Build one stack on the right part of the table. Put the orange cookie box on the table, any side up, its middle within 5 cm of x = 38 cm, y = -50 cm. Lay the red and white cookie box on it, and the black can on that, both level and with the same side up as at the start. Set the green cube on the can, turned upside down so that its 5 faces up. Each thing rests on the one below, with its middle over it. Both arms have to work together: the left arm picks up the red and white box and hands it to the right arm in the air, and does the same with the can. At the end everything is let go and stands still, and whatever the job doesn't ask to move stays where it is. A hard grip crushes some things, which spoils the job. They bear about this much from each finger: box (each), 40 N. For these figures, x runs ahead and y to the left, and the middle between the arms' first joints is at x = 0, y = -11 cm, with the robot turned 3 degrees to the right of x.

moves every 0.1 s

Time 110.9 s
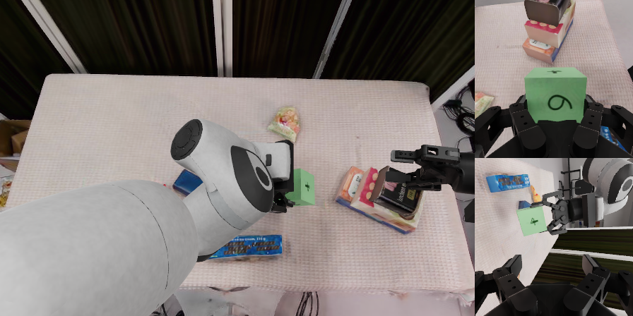C568 R574652309407530520471405510085e579554225 L534680306563578502496506400064e453555232

R467500522503493510500 L495457510499502470490
R467500523502493511500 L494457511499502469490
R468500523502493511500 L494456512499501469490
R468500523503493511500 L494455513500501468490
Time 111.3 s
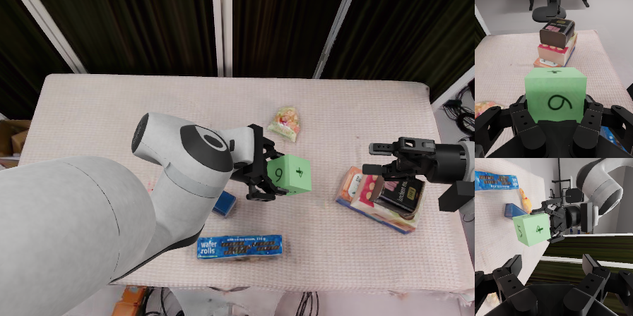C568 R563651312403522514479403507085e579556229 L529673311580560501498504400064e449554233

R468500523503493511500 L495454514500501468490
R468500524503493511500 L495454515501500468490
R468500524503493511500 L495455516501500468490
R478501520502495509500 L499465512502500475490
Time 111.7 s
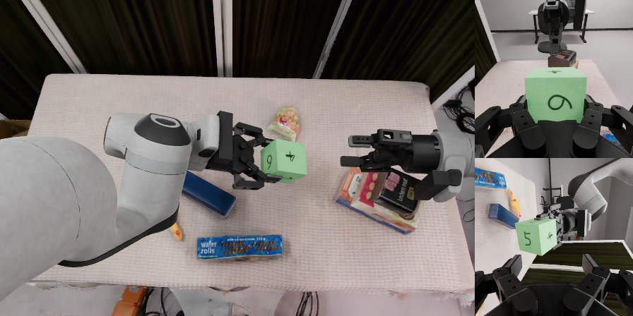C568 R553650316401514508486401503085e580558234 L525664315593538501501501400064e445555235

R480502519502495508500 L500468512502501477490
R482501518502496508500 L502468513502501478490
R482500518502496508500 L502467514502501477490
R487501516501497506500 L503470514503500481490
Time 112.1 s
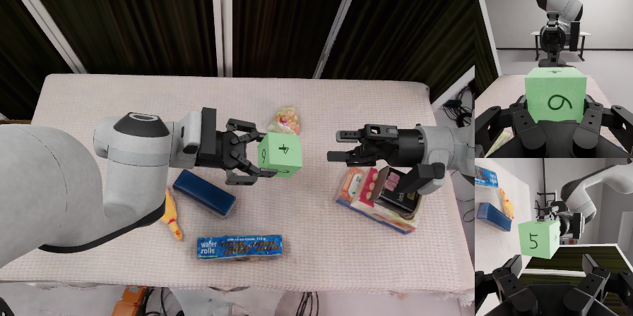C568 R548650318400509504491400502085e581560238 L523660317597524500501499400064e444556239

R488501515501497506500 L503472515503500483490
R490501515501497506500 L504473514503500484490
R490501514501498506500 L505472513503500484490
R490501514501498505500 L504473514504500484490
